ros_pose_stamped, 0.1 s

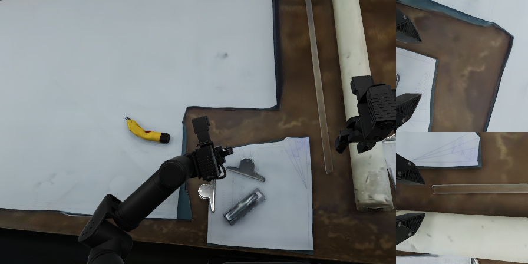R 464 -249 158, -2 1 -100, 3 -100 -1, 45. L 465 171 96, 43 8 -90, 26 -96 4, 78. Camera 151 3 990, 39 24 -89, 10 -97 -22
right_pose: {position: {x: 0.4639, y: -0.2493, z: 0.1578}, orientation: {x: -1.000, y: -0.017, z: 0.012, w: 0.006}}
right_gripper: {position: 0.0448}
left_pose: {position: {x: 0.4653, y: 0.1705, z: 0.0956}, orientation: {x: -0.965, y: -0.135, z: -0.224, w: 0.009}}
left_gripper: {position: 0.0777}

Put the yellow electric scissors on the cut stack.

right_pose: {position: {x: 0.4718, y: -0.3022, z: 0.1809}, orientation: {x: -1.000, y: -0.014, z: 0.004, w: 0.001}}
right_gripper: {position: 0.0558}
left_pose: {position: {x: 0.4840, y: 0.2294, z: 0.0978}, orientation: {x: -0.944, y: -0.252, z: -0.208, w: 0.035}}
left_gripper: {position: 0.0776}
